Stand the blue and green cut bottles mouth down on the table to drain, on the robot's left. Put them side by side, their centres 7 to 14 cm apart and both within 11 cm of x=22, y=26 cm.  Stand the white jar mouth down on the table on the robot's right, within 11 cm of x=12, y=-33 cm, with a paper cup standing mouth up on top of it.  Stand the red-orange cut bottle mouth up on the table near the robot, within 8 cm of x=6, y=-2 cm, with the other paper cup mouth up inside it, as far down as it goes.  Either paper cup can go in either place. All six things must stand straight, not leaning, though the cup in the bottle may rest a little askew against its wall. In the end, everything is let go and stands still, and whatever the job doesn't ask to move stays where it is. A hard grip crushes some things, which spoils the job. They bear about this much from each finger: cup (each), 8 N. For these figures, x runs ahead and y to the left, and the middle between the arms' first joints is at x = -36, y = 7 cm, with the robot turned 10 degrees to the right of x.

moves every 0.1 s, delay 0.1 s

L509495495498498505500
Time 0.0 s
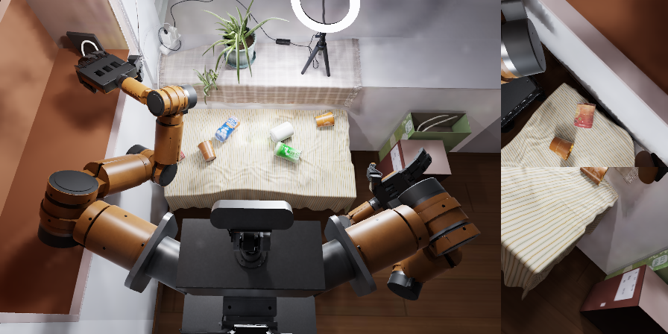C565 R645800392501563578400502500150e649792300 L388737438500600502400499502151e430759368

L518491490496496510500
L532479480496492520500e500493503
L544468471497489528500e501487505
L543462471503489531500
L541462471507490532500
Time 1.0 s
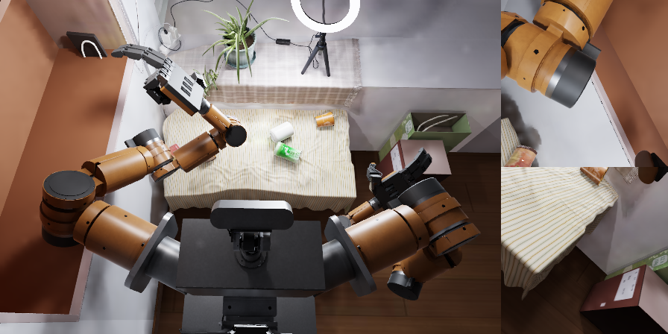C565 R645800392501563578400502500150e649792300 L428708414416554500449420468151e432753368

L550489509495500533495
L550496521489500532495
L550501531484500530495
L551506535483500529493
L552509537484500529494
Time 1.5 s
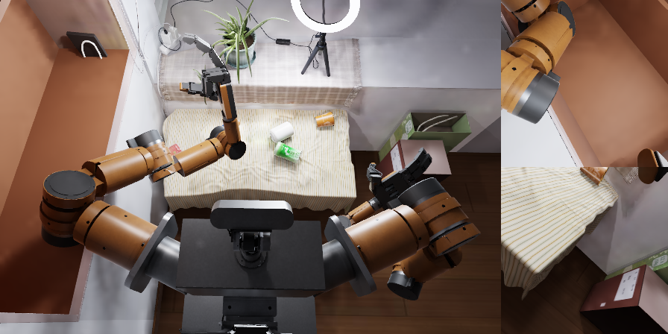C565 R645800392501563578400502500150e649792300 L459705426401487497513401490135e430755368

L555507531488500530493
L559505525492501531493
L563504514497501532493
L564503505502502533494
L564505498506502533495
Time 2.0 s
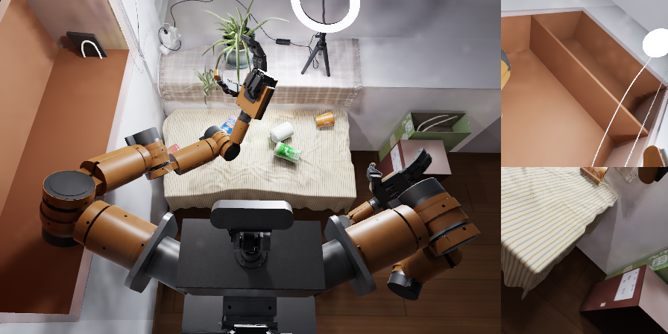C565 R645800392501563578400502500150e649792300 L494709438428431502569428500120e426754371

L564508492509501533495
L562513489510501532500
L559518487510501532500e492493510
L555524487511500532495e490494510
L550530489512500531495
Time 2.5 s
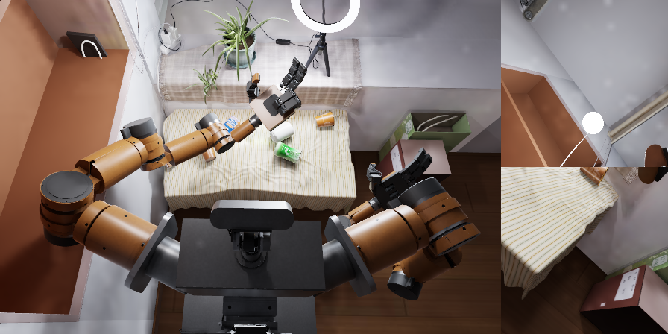C565 R645800392501563578400502500150e649792300 L526717432479403487598480491113e422750376

L545536492511499531500
L541539494511497532500
L534543498510495532500
L528546501509494531500
L518547505508492531500
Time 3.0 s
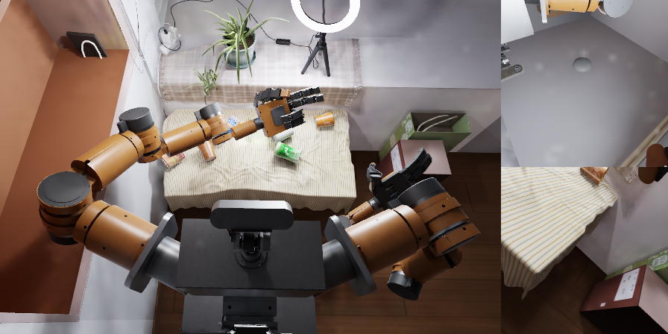C565 R645800392501563578400502500150e649792300 L549741430541415469590544500110e420743381

L510547507508490530500
L497546510507488528500e499508498
L491543507509487529500e503500498
L482539502512488529500
L474536498513488528500
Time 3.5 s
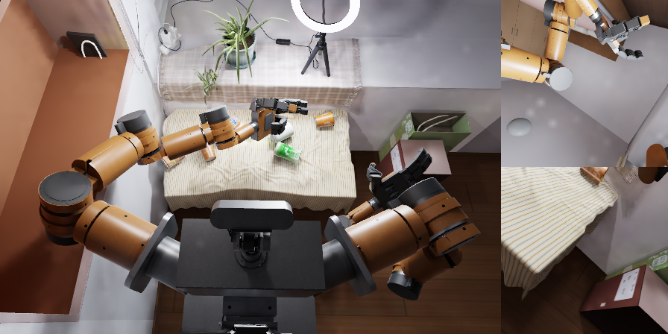C565 R645800392501563578400502500150e649792300 L547770434591466474541586530110e420747379

L469533490516490528500
L467530481517493527500e500516492
L474527469519498524500e498523490
L480526457519503520500
L490515469512505512500
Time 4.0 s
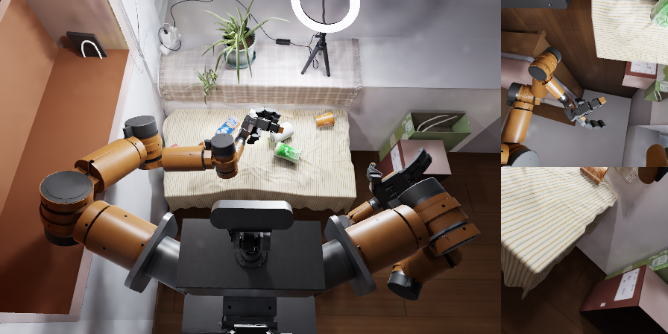C565 R645800392501563578400502500150e649792300 L531787421596522482494577563110e420751377

L499505484505504505500
L500502494503501502500e498511495
Le497511495
hold
hold
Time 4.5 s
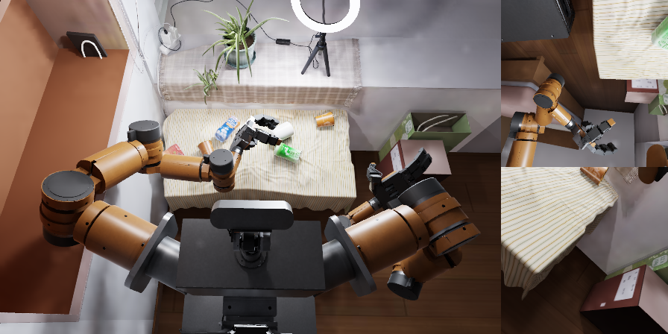C565 R645800392501563578400502500150e649792300 L531789417594527481493574567110e419754376

hold
L493502500500501504500
L485505501499501509500
L468512503499501520500
L454519504500502529500e481490516
L450518506500503530500e483493512
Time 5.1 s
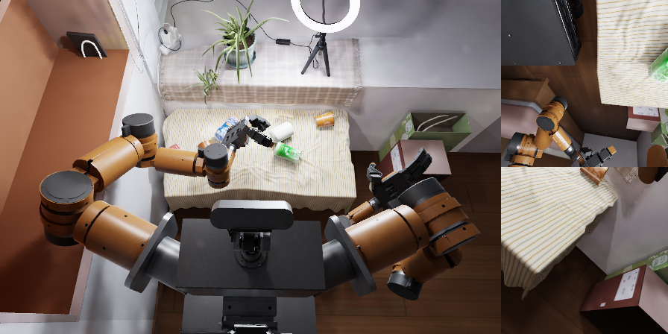C565 R645800392501563578400502500150e649792300 L517795418580555478472568567110e414749381

L448520505499502531500
L449520505500502531508
L451520505500502531508
L451521505500502532500e503500499
L451522504500503532500e504507496
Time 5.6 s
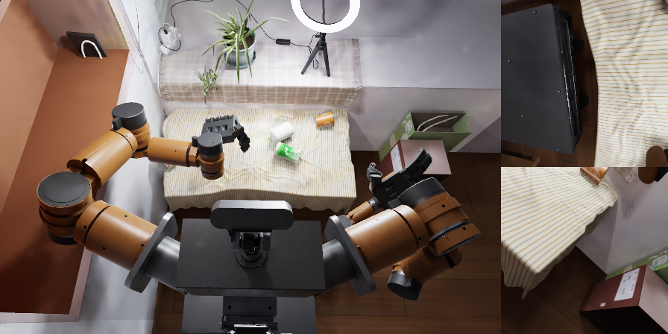C565 R645800392501563578400502500150e649792300 L487807421529592475439538569118e412743385

L451525503499502531500
L452523504500502532500
L454523504500502531500
L456523503500502530500e510519486
L471516501500501519500e504521488
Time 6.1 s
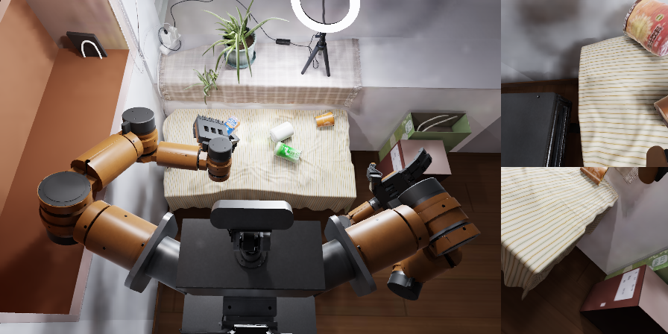C565 R645800392501563578400502500150e649792300 L462819423474593474431500572118e416745382

L487511499499500508500
L494504500499501504500
hold
hold
hold
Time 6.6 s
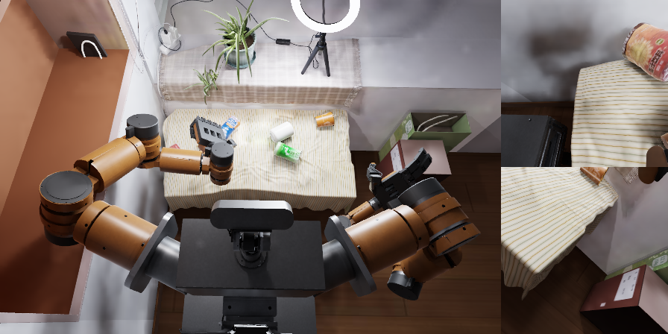C565 R645800392501563578400502500150e649792300 L456823423461588474432492573118e417750379

hold
L500510501501500501500
L501520501
L501525500
L501526500
L500524499e503519485
L500523499e502519485
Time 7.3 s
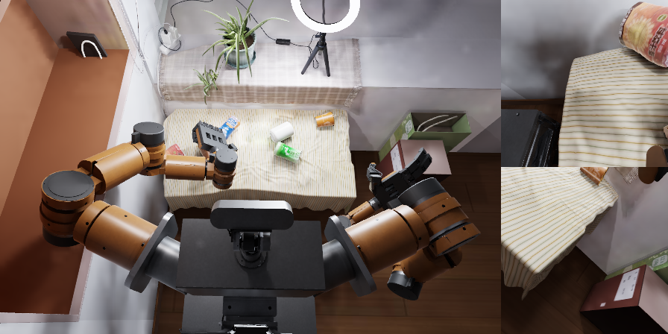C565 R645800392501563578400502500150e649792300 L457834424460588475432490573118e420756374

L499518498500499500495
L499511499500500500495
L499505501500500500492
L498501503500500500495
L499500502500500500492
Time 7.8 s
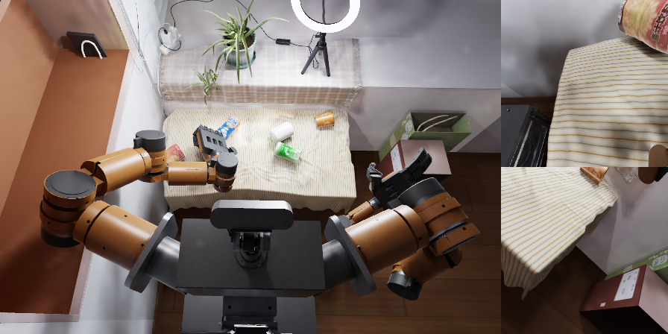C565 R645800392501563578400502500150e649792300 L456841424460588475432490573106e420761370

L499500501500500500492
L500500500500500500492
L500500500500500500492
L500500500500500500492
L500500500500500500492
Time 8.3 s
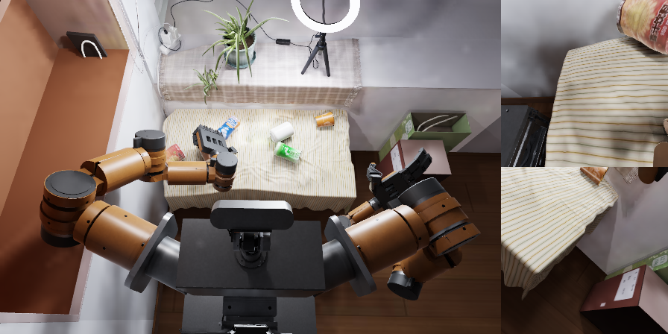C565 R645800392501563578400502500150e649792300 L456841424460588475432490573082e420761370

L500500500500500500492
L500500500500500500495
L500500500500500500492
L500500500500500500492
L500500500500500500494
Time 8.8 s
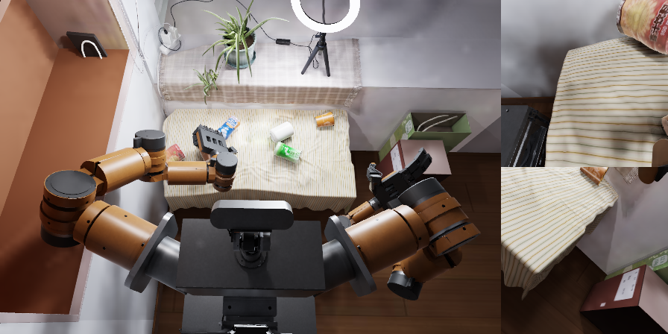C565 R645800392501563578400502500150e649792300 L456841424460588475432490573067e420761370

L500500500500500500495
hold
hold
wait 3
L500494500
L500489500
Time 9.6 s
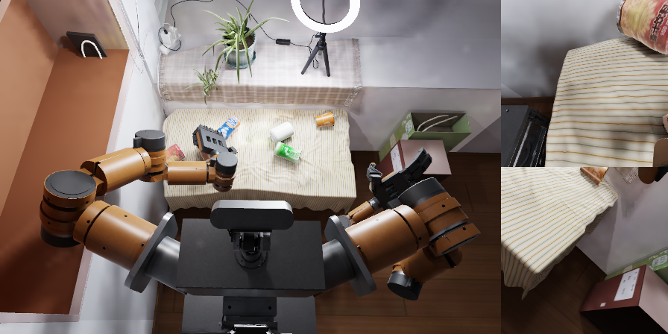C565 R645800392501563578400502500150e649792300 L456840424460588475432490573062e420760371

L500480501
L500471500e490495510
L501474501e492497508
L501481501
L500490501
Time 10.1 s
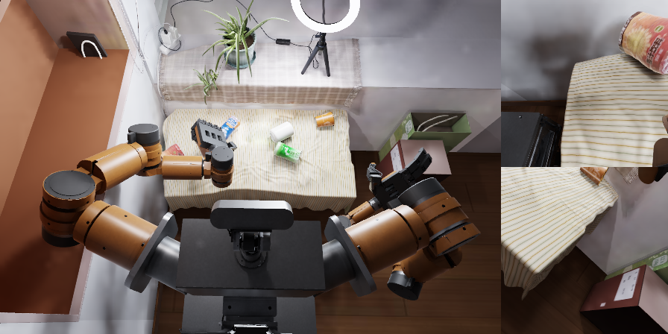C565 R645800392501563578400502500150e649792300 L456827424460588475432490573062e416758375

hold
hold
hold
L507501497500505501500
L513502494501509502500
L528504487502520504500
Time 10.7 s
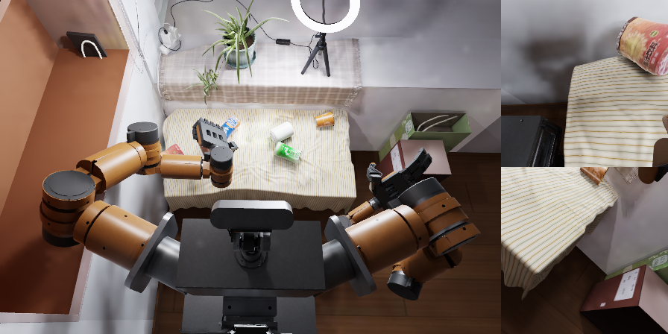C565 R645800392501563578400502500150e649792300 L458827424458588477436489576062e416757375

L541506482502530507500
L544507481502532508500
L546507480502533507500
L546506481502533507500e494506499
L546506482502533508500e493504501
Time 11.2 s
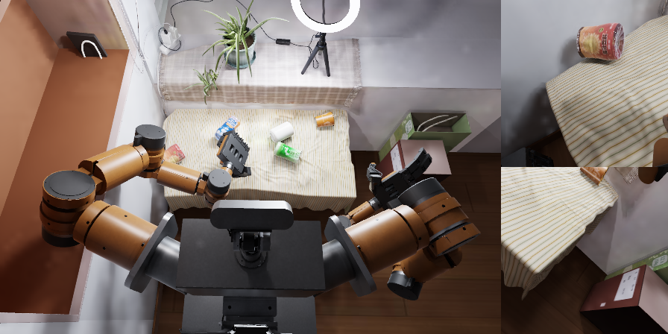C565 R645800392501563578400502500150e649792300 L482830414443581511491481598062e416758374

L546507482502532507500
L546506484503532507500
L544506486502531507500
L543505487502530506500
L527508493502519504500e499501499
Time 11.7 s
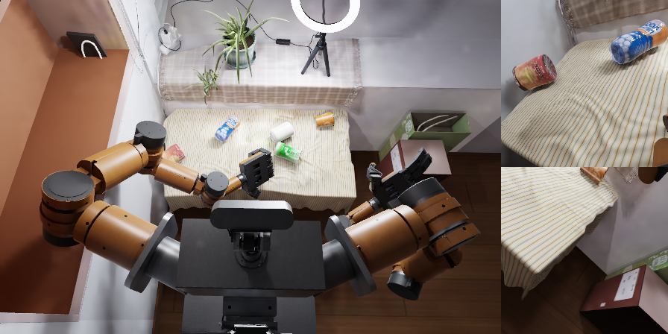C565 R645800392501563578400502500150e649792300 L510835403454572553559480578063e415756376

L512513497501508502500e498512494
L504516498
L500514500
L500509499
L500504499
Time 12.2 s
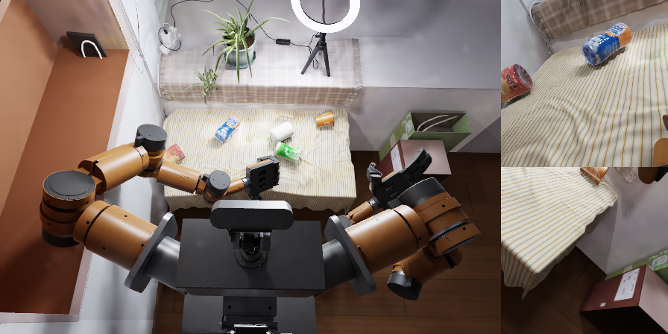C565 R645800392501563578400502500150e649792300 L513841402457570556565481574063e415758375

L500502500500500500540
L499501500500500500540
L498500498500500500527
L497500497500500500516
L498500498
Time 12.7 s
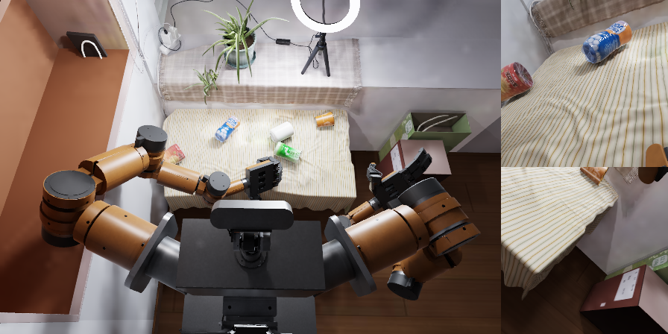C565 R645800392501563578400502500150e649792300 L513841402457570556565481574116e415759375

hold
hold
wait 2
R493502504499497499500 L500488500
R487503508497494499500 L500476500
R471507518494486498500 L500464501
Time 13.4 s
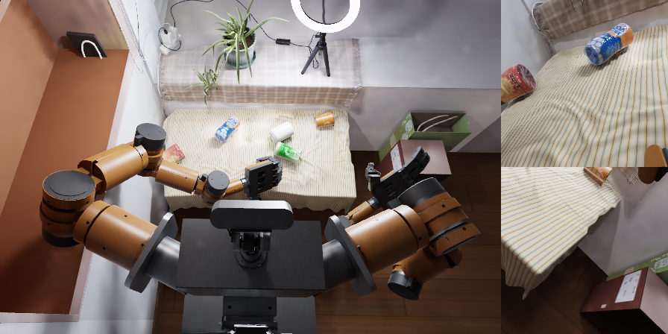C565 R642801393498565576400503495150e650792301 L512836401457570556565481574118e415755377

R457510527491479496500 L500455501
R454511530490477496489 L491454498500494500500
R452511531490476496489 L482455495500488501500
R452510531490477496485 L484465494500489501500
R453509532490477496485 L487475494500491500500
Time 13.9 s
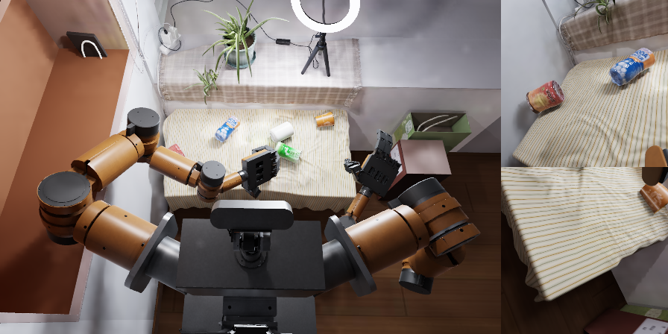C565 R618807409476578557411505455132e657791307 L507815400449570551556482581118e415744383

R453509533490476496487 L493488496500496500500e499503499
R453509533491476496487 L500497499e497507499
R453509534491477496500
R453509535490477496500
R452508536490477496500
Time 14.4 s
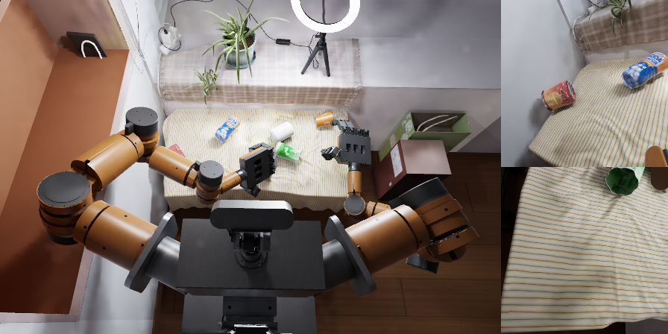C565 R591814427462589524441497419112e665788325 L504810399446570548551482584118e416744383

R452507536491477496500
R452507537491477496500
R453508539491477496500
R454507538491478496500
R456506537492479495500
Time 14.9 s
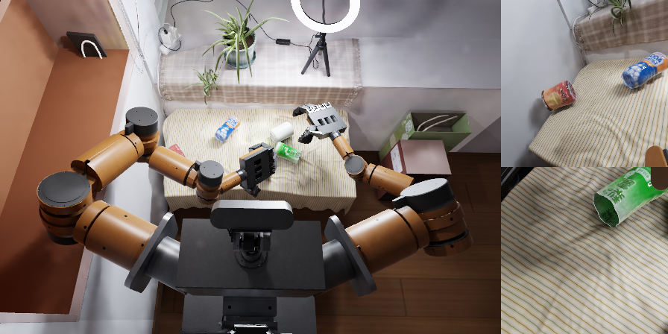C565 R563821446466593487483481403111e662780353 L504810399446570548551482584118e416744383

R471502526495486497500
R489501517499494497500
R496501507500497498500
R501500503
hold
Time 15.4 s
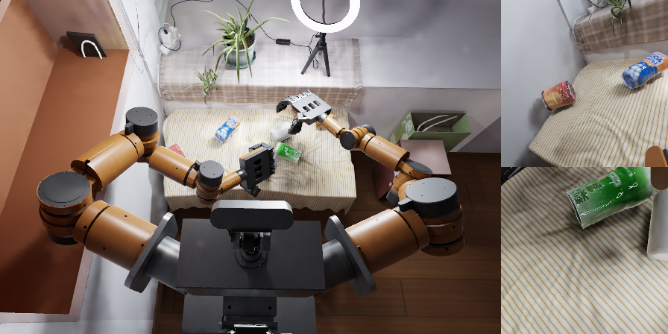C565 R552822455474593475500474403111e653770371 L504810399446570548551482584118e416744383

hold
hold
R500510500
R500521501
R501526501
R500528501
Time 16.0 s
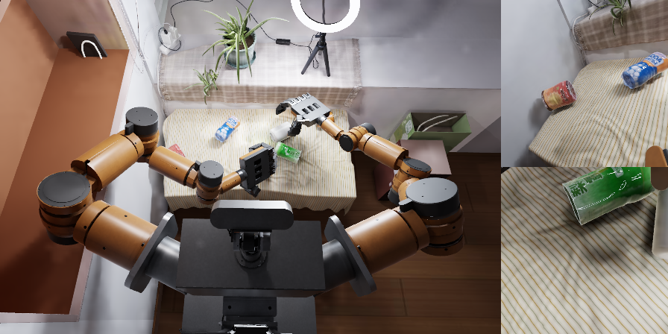C565 R552828455473593475500474404112e651769373 L504810399446570548551482584118e416744383

R500526500
R500524500
R500517500501500500488
R500511500501500500488
R499507501500500500484
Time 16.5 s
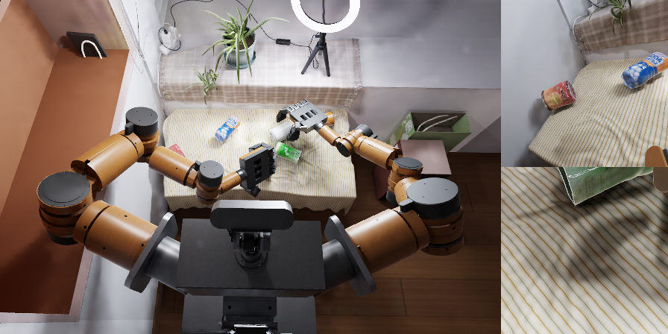C565 R552841456473593476500475403099e645769374 L504810399446570548551482584118e416744383

R498502503500500500484
R498500502500500500485
R499500501500500499485
hold
hold
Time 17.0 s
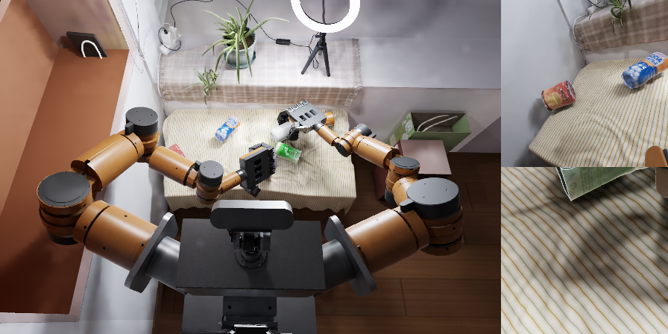C565 R551841457474593475500475403068e644769374 L504810399446570548551482584118e416744383

hold
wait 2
R500495500
R500489500
R500479500
R500471500
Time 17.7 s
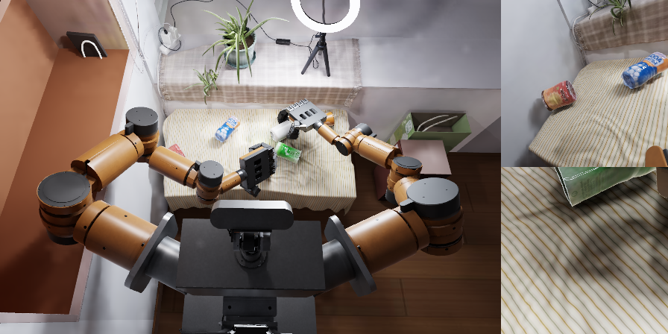C565 R551837457474593476500475403069e646768374 L504810399446570548551482584118e416744383

R500474500
R500480500
R500490500
R500498500
hold
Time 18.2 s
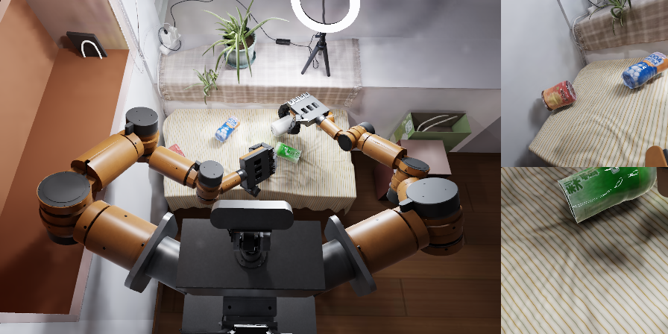C565 R551827457474593476500475403069e651768373 L504810399446570548551482584118e416744383

hold
R504494497504498498500
R508488493507496496500
R518479485515492490500
R526471479523488485500
R528474476524487485500
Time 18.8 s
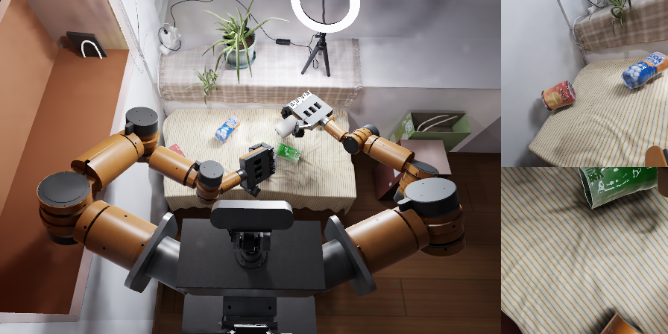C565 R558818450491600497511498401069e662767369 L504810399446570548551482584118e416744383

R530479476525486484500
R530486476525486483500
R530492476526486483500
R529500475526486483500
R530506475526486483500
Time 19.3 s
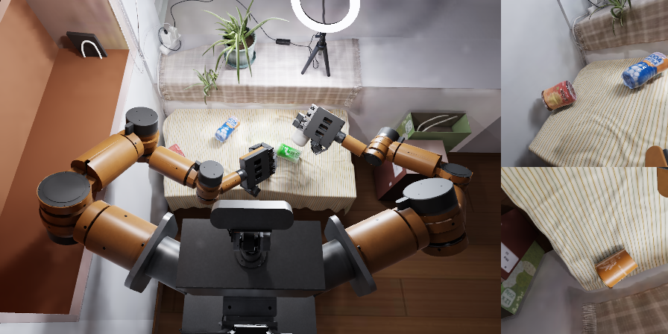C565 R572811438515589544540535415069e680758363 L504810399446570548551482584118e416744383

R529513475525486483500
R529519475525487483500
R528525475523487484500
R527530476522488484500
R517528485514492490500
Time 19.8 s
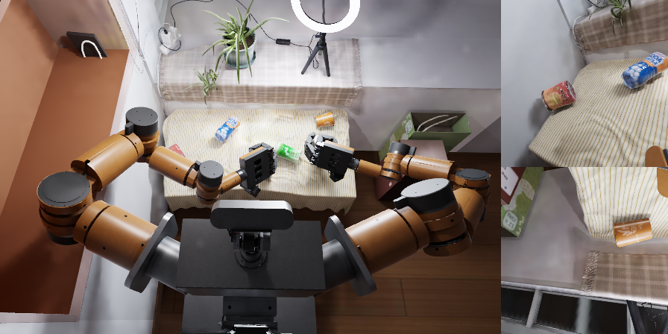C565 R588820425521549585573550454069e689753356 L504810399446570548551482584118e416744383

R508526492506496496500
R503519497503499498500
R500515498e492504507
R500508499e494500508
R500505500
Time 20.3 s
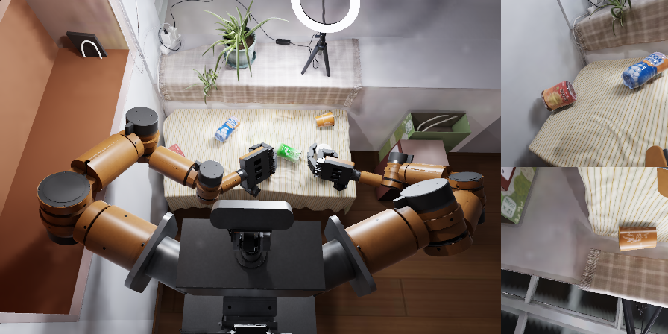C565 R591831421519539590579549462069e687757356 L504810399446570548551482584118e416744383

R500502500500500500523
R501500500500499500523
R503500499500500500522
R505500499500500500516
R503500499
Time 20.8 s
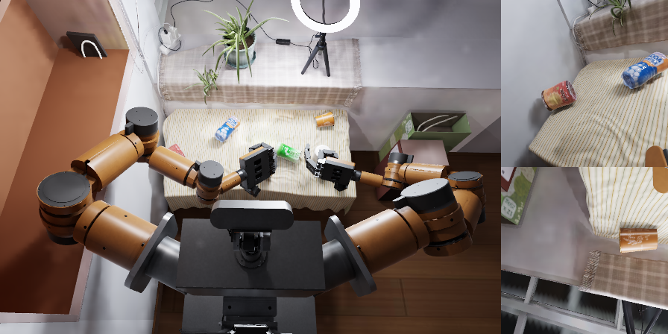C565 R592831421518539590579549463108e687756356 L504810399446570548551482584118e416744383

hold
hold
hold
R500489500 L497497508502497499500
R500478500 L493493516504494498500
R501466500 L486482534508486494500
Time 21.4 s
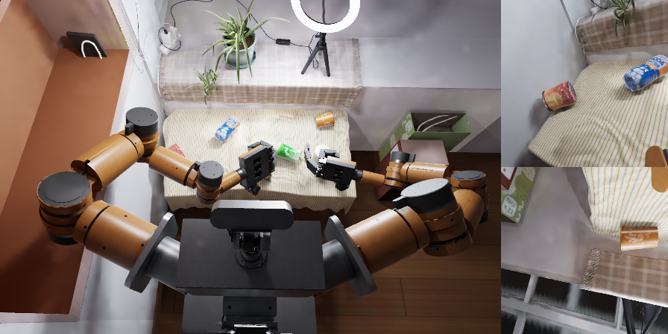C565 R593828421518539590579549463108e689754356 L503809401446569548548479585118e416744382

R501457500 L480472550511479491500
R494462499497501502500 L475469551509476489500
R487469498494502504500 L472468551507473486500
R467476493485505510500 L466474548504471486500e501512495
R449482487476507515500 L460479543502470485500e500514494
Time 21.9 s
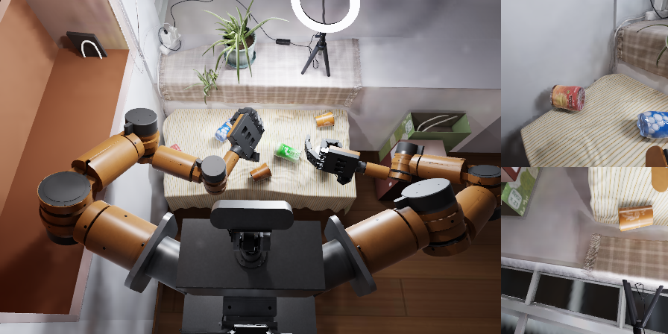C565 R585809419519553582573549452108e692747356 L488792431442576530493459591118e417745381

R442489484473507517493 L455490535498469485500
R441494484472507518493 L454497529496470487500
R440503483472507519500 L469500518497480492500
R440510483472508518500 L483501508498490496500e499512496
R439518482472508518500 L492500503499496498500e497515495
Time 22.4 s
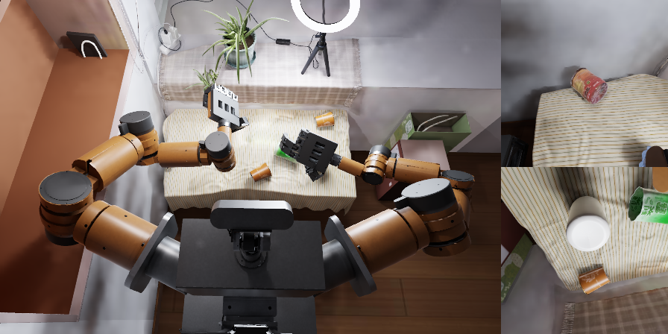C565 R553808411503592540548534419101e676765358 L468789444452587503447468579118e417748380

R439523482472508518500 L498503499
R442529482473507516500
R445533483475507516500
R464523489484504510500
R482512493493501505500 Le500509495
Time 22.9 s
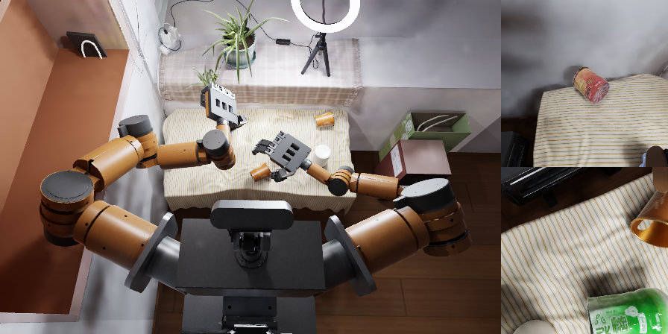C565 R526822403477597498530505405101e654783354 L468790444452588502447469579118e417751379

R493506498497501502500 Le500508495
R498502500
hold
hold
hold
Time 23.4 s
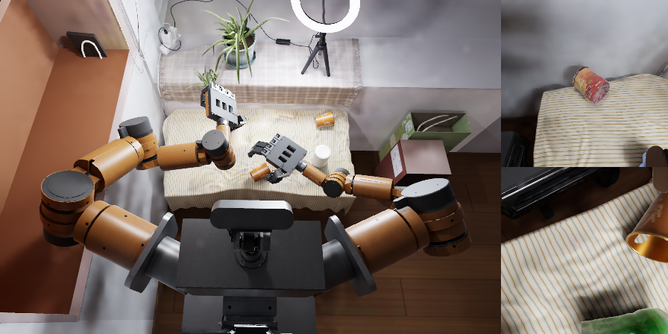C565 R523824402475596493529501404101e650784354 L468790444452588502447470579118e417753378

hold
hold
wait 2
R500511500500501500500
R500523500500502500500
R500529499
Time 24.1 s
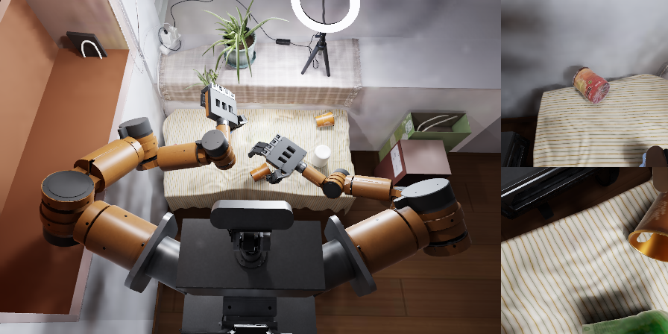C565 R523827402474596494528501404101e649784353 L468790444452588502447470579118e417753378

R500531499501502500500
R500528500
R499526499
R500519500500500500495
R500512499500500500495
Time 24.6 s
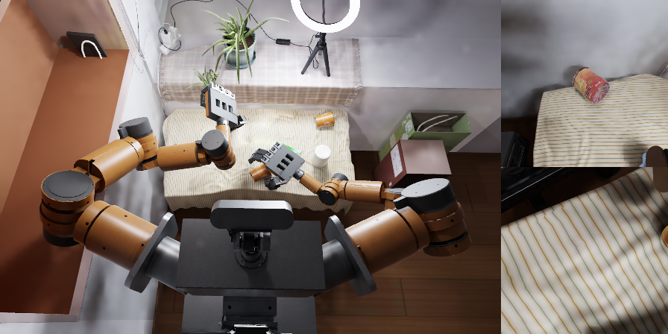C565 R523842402474596495526502403099e643786353 L468790444452588502447469579118e417753378

R499506502500500500492
R498501504500499500495
R499499502500499499492
R500500501500500499492
R500500500500500501492
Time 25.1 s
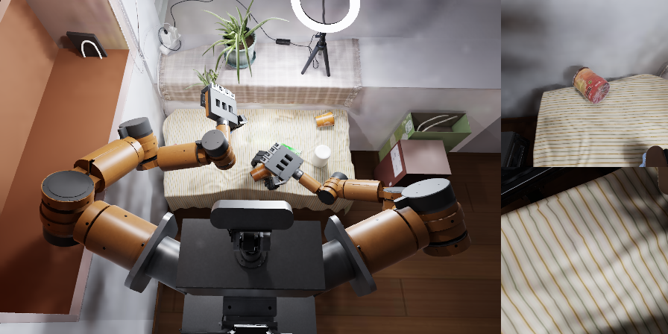C565 R522845403474597494527501404081e641785354 L468790444452588502447469579118e417753378

R500500500500500500492
R500500500500500499492
R500500499500500500492
R500501500
hold
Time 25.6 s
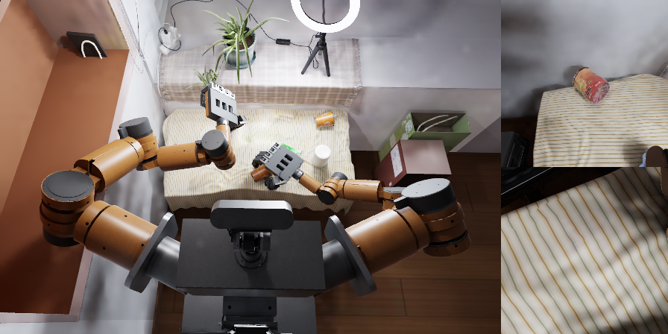C565 R522845403474596494527501404066e641785354 L468790444452588502447469579118e417753378

hold
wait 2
R500494500
R500489500
R500479500
R500471500
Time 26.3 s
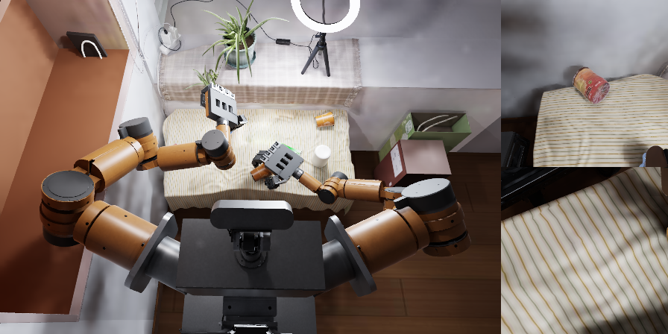C565 R522841403475597495527502404066e643785354 L468790444452588502447469579118e417753378

R500475500
R500480500
R500490500
hold
hold
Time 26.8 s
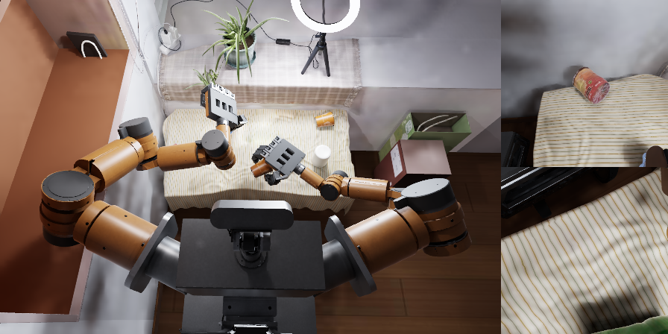C565 R522831403474597494527501404066e647785353 L468790444452588502447469579118e417753378

hold
R503500500503498498500
R505500500506496496500
R509500499514492489500
R514500498521488484500
R515499498521486483500
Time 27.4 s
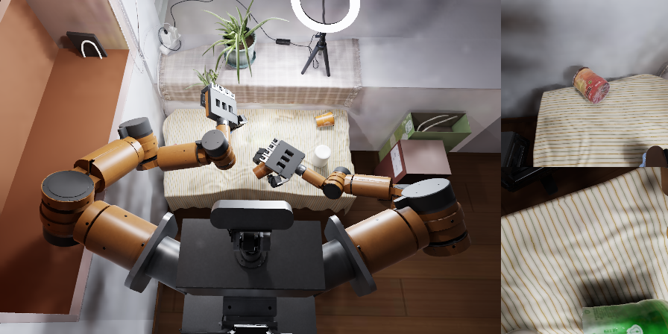C565 R525831402487599509537513408066e650782356 L468790444452588502447469579118e417753378

R516499499522486482500
R515498499523486483500
R515499497523486482500
R515498497522486482500
R514498496522486483500
